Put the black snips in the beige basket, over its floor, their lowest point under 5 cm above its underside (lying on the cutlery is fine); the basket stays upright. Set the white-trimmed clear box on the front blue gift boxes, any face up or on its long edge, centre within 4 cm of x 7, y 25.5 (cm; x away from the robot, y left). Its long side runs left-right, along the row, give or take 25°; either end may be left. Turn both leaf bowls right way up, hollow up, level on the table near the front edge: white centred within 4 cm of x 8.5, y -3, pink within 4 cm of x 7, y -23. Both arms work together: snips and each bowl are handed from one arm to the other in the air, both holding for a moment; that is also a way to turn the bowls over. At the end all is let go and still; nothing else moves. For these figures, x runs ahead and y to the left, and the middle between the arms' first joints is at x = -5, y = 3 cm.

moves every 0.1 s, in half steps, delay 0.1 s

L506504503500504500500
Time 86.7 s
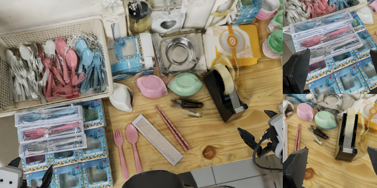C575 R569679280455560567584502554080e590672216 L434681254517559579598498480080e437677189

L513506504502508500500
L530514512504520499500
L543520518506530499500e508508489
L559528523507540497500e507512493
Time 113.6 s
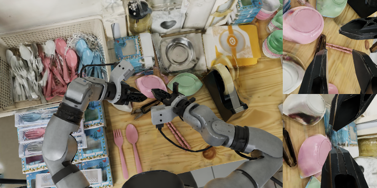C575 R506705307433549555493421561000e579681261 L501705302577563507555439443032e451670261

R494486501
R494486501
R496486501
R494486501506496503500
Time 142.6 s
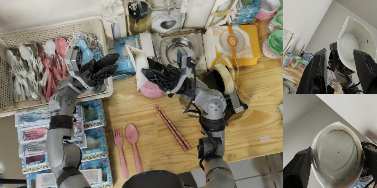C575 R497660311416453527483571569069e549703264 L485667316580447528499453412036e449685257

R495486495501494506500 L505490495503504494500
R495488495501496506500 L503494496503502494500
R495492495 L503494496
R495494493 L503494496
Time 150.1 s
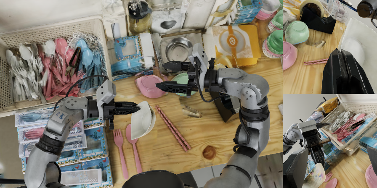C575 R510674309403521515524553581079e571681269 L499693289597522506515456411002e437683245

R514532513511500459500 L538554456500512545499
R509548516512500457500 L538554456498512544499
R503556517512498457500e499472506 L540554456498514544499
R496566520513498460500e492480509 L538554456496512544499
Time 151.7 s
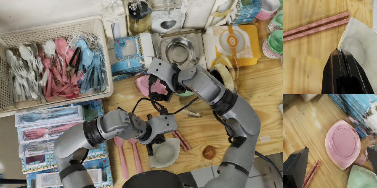C575 R508710313445582515539509592079e562673277 L518717270557582488523471407002e454680262

R494504519509504496500 L507502493
R494502519507504497500 L505504493
R497500518507502497500 L505502497498500500499
R497500518507502497500 L507500497
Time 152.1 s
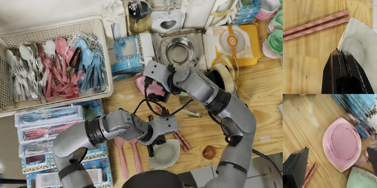C575 R507714313450585517539505592079e560674277 L518718269556582488522471407002e454677263

R495500517507502497500 L507502495
R493496517506502499500 L505500497
R497492518506504501500 L505500497
R497488516505504505500 L505498497
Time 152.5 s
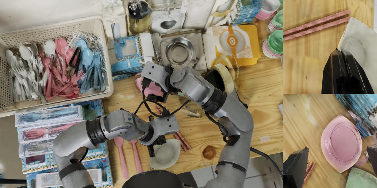C575 R507716313454587517538502592079e558674278 L518718269555583488523472407002e455677263

R497486516505504505500 L505498497e502494502
R496486513505502505500 L505498497
R496486513505502505500 L507498495
R496486513505504505500 L505498495
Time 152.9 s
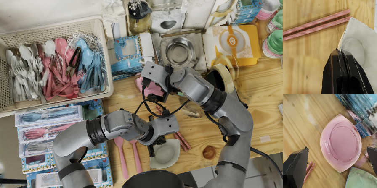C575 R507716314454587517538502592079e558674278 L518718269554583488523472407002e455676263

R495486515507504505500 L505498497
R496486513505502507500 L505498497
R494484513505502507500e504490501 L504498499
R496484513505502507500 L504498499
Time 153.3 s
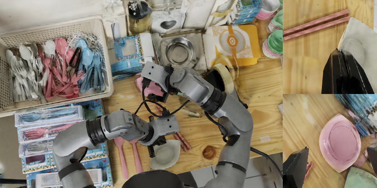C575 R507716314455587518538501592079e558674278 L518718269555583488522471407002e455676263

R496486511503504507500 L504498499
R494486511503504507500 L504498499
R496484513503504507500 L504498499
R494486511503502507500 L504498499
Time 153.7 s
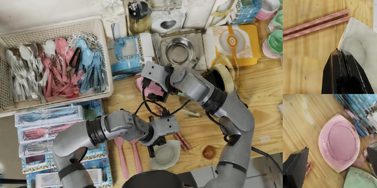C575 R508716314455587518538501592079e558673278 L518718269555583487522471407002e455676263

R494486511503502507500 L504498499
R494484513505502507500 L504498499
R494484513505502507500 L504498499
R491488515505502507500 L504504501
R489492516505500507500 L504510501
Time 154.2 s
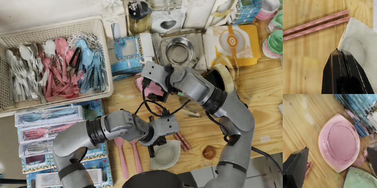C575 R507716314455587518538501592079e558673278 L518718269555583487522471407002e455677263

R487504518503498507500 L506522503
R488510520503496507500 L505528505
R490506521505498507500 L504522503
R493504519505500507500 L503514505
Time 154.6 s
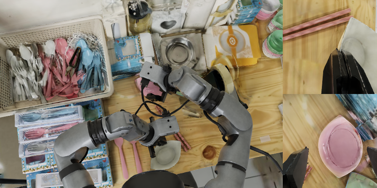C575 R506719315454587516536502593079e557674278 L519722269556582487522470407002e455679263

R493504517505500505500 L504510503
R493504517505502505500 L502508500
R493504515505502505500 L502508500
R493502515503502507500 L502508500
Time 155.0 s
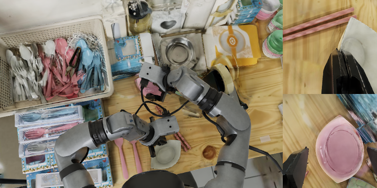C575 R505722315453587516534501594079e556675278 L519723269556582487522470407002e455679263

R495502517505500505500 L502510500
R495500517505500505500 L502510500
R496496513503502505500 L500510500
R496492513503502505500 L498510500
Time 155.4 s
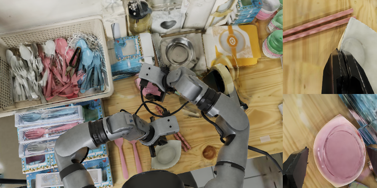C575 R505724316453587516533501594079e556676278 L520723269556581486522469407002e455680263

R496490511503502505500 L498508500
R496488513503502505500 L500508498
R496486513505502507500 L500508498
R496486513505504507500 L498508500
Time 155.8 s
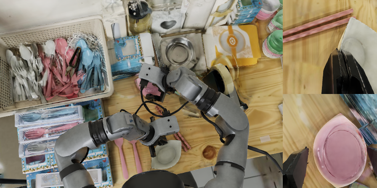C575 R505724316453587515533502594079e556677278 L520723269557581486521469407002e455680262

R494486513505502507500 L498510500
R496486513505504507500 L500510498
R496486513505504507500 L500508500
R496484513505504507500 L498508500
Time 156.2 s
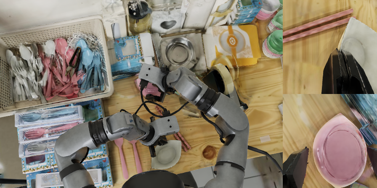C575 R505725316453587515533501594079e556677278 L520723269557581486521469407002e455680262

R495484515503504507500 L498508500
R496484513503504505500 L498508498
R497484516503504505500 L500508498
R494484513505502507500 L500508498
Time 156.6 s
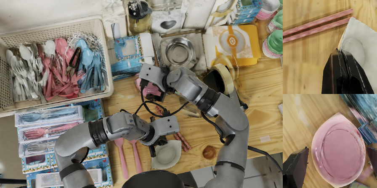C575 R506725316453587516534501594079e556677278 L520723269557581486521469407002e455680262

R492484513505502507500 L498508500
R492484513505502507500 L498508500
R494486511503502507500 L500508500
R494486511503502507500 L500508500
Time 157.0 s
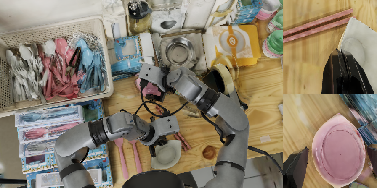C575 R505725316453587516534501594079e556677278 L520723269557581486521469407002e455680263

R494486513505502507460 L498508500499500504525
R494486513505502507460 L498508500499500504525
R496486513503502507460 L498506498500500502516
R496486513503502505460
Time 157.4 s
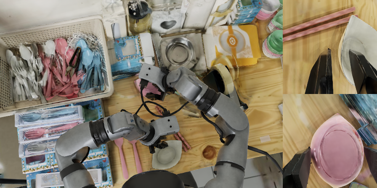C575 R505725316453587516533501594070e556677278 L519724269555582486522470407024e455680263

R496486513503504505460
R496486513505504505490
R496486513505502505490
R488476508505502507490 L499492504
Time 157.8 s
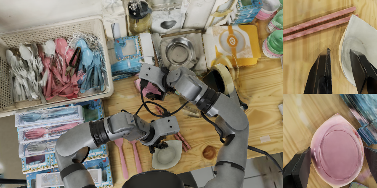C575 R505725316453587515533502594070e556677278 L519724269555582487522470407025e455680263

R483466503505502507490 L499480506
R475448493504504509490 L496462511501500492500
R470432486504506513490 L493450515501498486500
R482430476502510523490 L486442520502496476500
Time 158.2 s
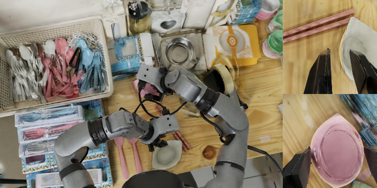C575 R503721314453587516534501594070e556676278 L518721270556582487522470407025e454678262

R497434473501512529490 L485438526504496468500
R519444475499516538490 L483444529507494461500
R531452477500518545490 L483452527508494455500
R538454480503522551490 L481454527509494453500
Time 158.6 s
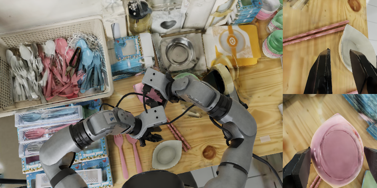C575 R506716307444581517540509591070e563679274 L515712274571569490521466408025e446677257

R535446484507522554490 L481452529511494451500
R537442488508522554490 L483448529513494452511
R540442491508524554490 L482446531513492452511
R542442491508524554490 L486442530512492453505
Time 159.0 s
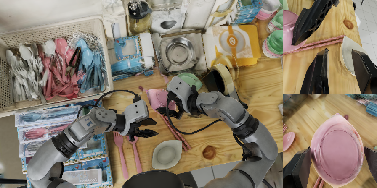C575 R514714301430568522548522585070e576685262 L511706278587549495516463408031e439681249

R546442494511524553490 L489438528510490453500
R552442495513524551490 L496432524510490453500e498534479
R556446496512524549490 L500428520509488453500e503536482
R556448494512524549490 L505420519509488451500
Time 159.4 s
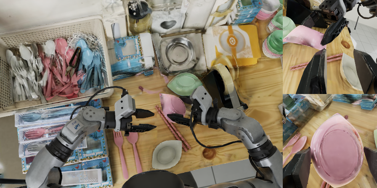C575 R524711295416544532551541576070e585689242 L509697283598521504512464408036e437686244

R556450494512524547490 L505418519509488451500
R548450494510518545490 L505422517507488452500
R538450495510512545490 L503424517507488452500
R523450496508504546490 L501434514505490458500
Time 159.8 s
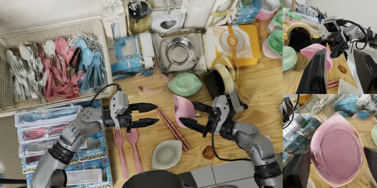C575 R531705291411519542545553572070e585692229 L511685286599493512508464407036e439692242

R511450494508500546490 L502442511505492462500
R505450495506498546490 L501458508503494472500
R499450492506496546490 L499468504504496480500
R497454491504494545490 L498482502502498490500
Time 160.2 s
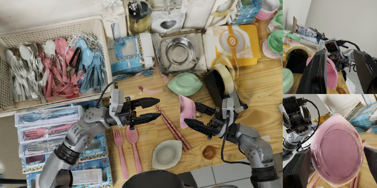C575 R531698290409495540529561574070e582696226 L511677288595474516506465406036e441696242

R497454491504494547490 L498490500
R497456491504494547490 L500494498
R498456489504494547490 L500494498
R500456490504494547490 L500494498
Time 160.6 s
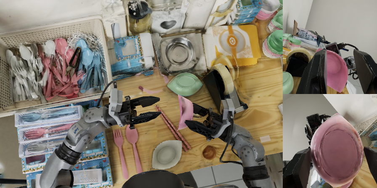C575 R528690287412466533504564577070e578701227 L511675288594471517506466406036e442696242

R500456490504494547490 L500494498
R500458490504494545490 L500494498
R498460489502492545490 L500496498
R503474494501496531490 L500496498
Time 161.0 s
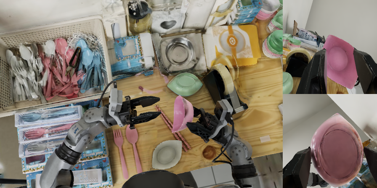C575 R525682285423442526481560578070e573706228 L511675288594471517506465406036e442696242

R503478496499498528490 L500496498
R505478497499500528490 L498496498
R503476494501498529490 L498496498
R505484497501500518490 L500496498
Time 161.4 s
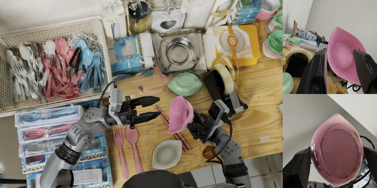C575 R524678283432430523469556577070e569709229 L511675288594471517506465406036e442696242

R505486497501500516490
R505486497501500516490
R505484497501500518490
R505484497501500518490
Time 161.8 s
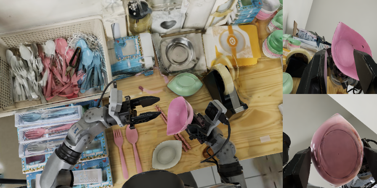C575 R523675282440423520460551576070e566710229 L511675288594470517506465406036e442696242

R505486497501500518490
R507488497499500516490
R508492499498502510490e483508495
R508496501499504506490e487506494
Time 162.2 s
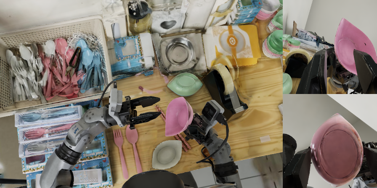C575 R523673282446418518454547575070e563711229 L511675288594470517505465406036e442696242

R508498503
R506502503
R506502503
R506502503
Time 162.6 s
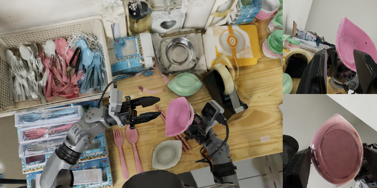C575 R523672281448417518453546575070e562712229 L511674288594470517505465406036e442696242

R506502503
R506502503
R506502503
R506502503
R506500501
R504500501
hold
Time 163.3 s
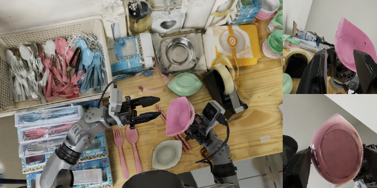C575 R524673282448417519454546576070e562712229 L511674288594470517505465406036e442696242

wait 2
L506500501
L512498502498500502500
L526496505495502505500
L536496504492504509500
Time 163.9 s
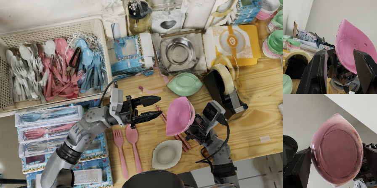C575 R524673282448417520455546576070e562712229 L512674288594470517506465406036e442696243

L532500504493504507500
L526504505493502507500
L524504504493500507500
L522504504495502507500
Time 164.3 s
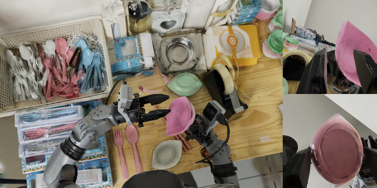C575 R524673282448417520455546576070e562712229 L517673289595473516505463407036e444695246

L518504503495502505500
L516504503497502506500
L512504502
L512502502
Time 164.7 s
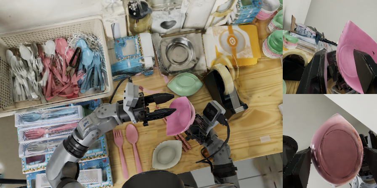C575 R524673282448417520454546576070e562712229 L520672290596476516506461408036e445694249

L514502502495502503500
L514502502
L508504501497500504465
L504504501498500502465
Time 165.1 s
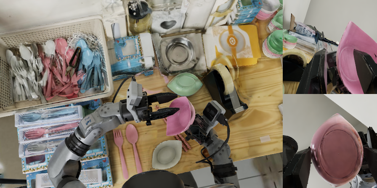C575 R524673282448417520454546576070e562712229 L522672290596477516506460409028e447694250

L502504500500500502480
hold
hold
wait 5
R498500500500500500514
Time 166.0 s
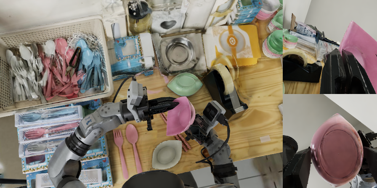C575 R524673282448417520455546576070e562712229 L523672290596478517506460409004e447694250

R498500500500500500510
R498500500500500500508
L498496502
L498496502
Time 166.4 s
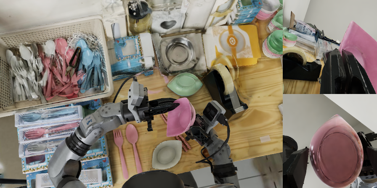C575 R524673282448417520455547576078e562712229 L523673290596479516506459409004e447694250

L498496502
R506508499 L500496502
R515518497 L498496502
R538524503501506494500 L506500501500500502497
R557526508500512490500 L513506498499500506497
R574510515501518486500 L525516494498500514497
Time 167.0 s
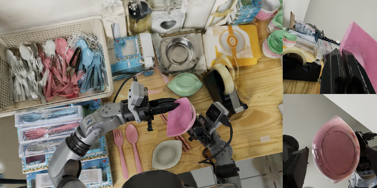C575 R528675282447418521457547577078e564711228 L523673290597479516506459409004e447694251

R582496521501522486500 L534526492497500518497
R581486523502522488500 L537526488497500518497
R581482527502522488500e527482507 L543534489496500522497
R582478529502524486500e525482511 L549538487495500526497
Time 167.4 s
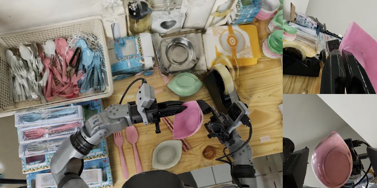C575 R540676285442423527471551581078e571707227 L529676288598489516510459409004e449693253

R584474529503524484500 L553542485495502530497
R562480519502518488500 L536532490494500521497
R564480520502518490500 L536536490494500521497
R571478523502522488500 L541542489494500523498
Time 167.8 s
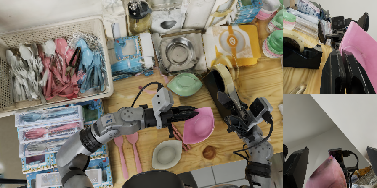C575 R552673290439428533485552584078e576703229 L537682286599504515515460410004e453691257

R584472527503524484500e524476523 L551548485493500529498
R564478518504518491500e511488518 L534538492494498521497
R558482517502518490500 L534544490494500523498
R562482519500520488500 L541554489493500527498
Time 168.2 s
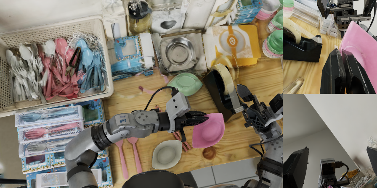C575 R563670294438432540497552585078e579700233 L545689283597518514520460411004e459690260

R565478522502520486500 L545556486493500529498e552502515
R554482516502516490500 L543564487492498531498e555504512
R541486509503512492500 L541568489496498534498
R531488506503510494500 L538568493498498534498
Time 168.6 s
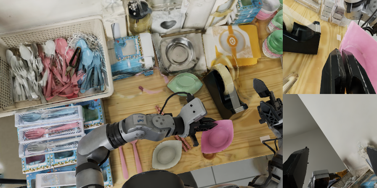C575 R571668297438436545509552585078e582696235 L553698280593535512526461412004e468690263

R522488504503508496500 L538570491496498534498
R514490501503506496500 L536572492496498532498
R508490499 L532564494497498528498
R508490499 L523558498498498522498
